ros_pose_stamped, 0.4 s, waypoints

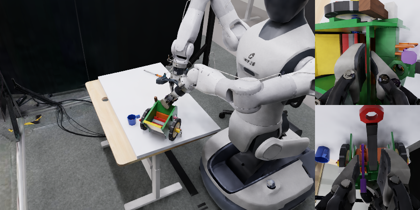R 328 -285 153, 22 16 -96, -59 81 0, 23. L 428 -213 148, 56 -30 -77, -74 -59 -31, 4. Camera 880 695 971, -32 -71 -63, -91 41 0
right_pose: {position: {x: 0.3284, y: -0.2849, z: 0.1530}, orientation: {x: -0.308, y: 0.941, z: 0.043, w: 0.132}}
right_gripper: {position: 0.0232}
left_pose: {position: {x: 0.4277, y: -0.2134, z: 0.1481}, orientation: {x: -0.826, y: 0.451, z: -0.338, w: 0.005}}
left_gripper: {position: 0.0037}

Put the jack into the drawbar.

right_pose: {position: {x: 0.3128, y: -0.3380, z: 0.1527}, orientation: {x: -0.196, y: 0.971, z: 0.029, w: 0.133}}
right_gripper: {position: 0.0223}
left_pose: {position: {x: 0.4278, y: -0.2134, z: 0.1482}, orientation: {x: -0.826, y: 0.450, z: -0.339, w: 0.006}}
left_gripper: {position: 0.0000}
